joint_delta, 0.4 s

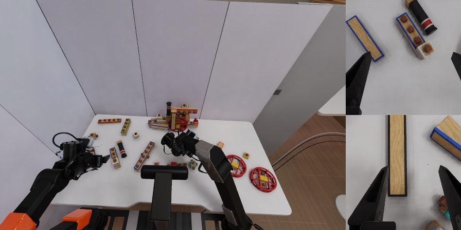R joints 46 126 -101 58 -46 84, 358 -130 69, 55 -43 -71, -64 -77 -3, 59. L joints -1 60 -51 34 0 1, 225 327 175, 69 -1 -72, -3 -100 -1, 97. Camera -100 -13 808, 70 -1 -72, 3 -100 4

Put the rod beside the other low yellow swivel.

R487538473477502477501 L500500500500500500501
